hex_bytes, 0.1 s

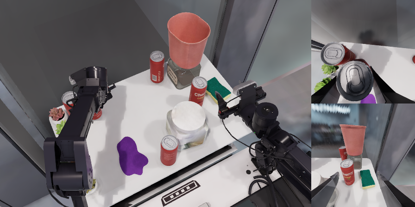R 250 849 583, -41 14 90, 91 -6 42, 87. L -233 895 574, -34 81 47, 81 1 58, 57. Camera 1035, 0 85 53, 100 0 0

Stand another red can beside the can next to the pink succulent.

80080080080080080001B7E57E58197FD7F3802D1E
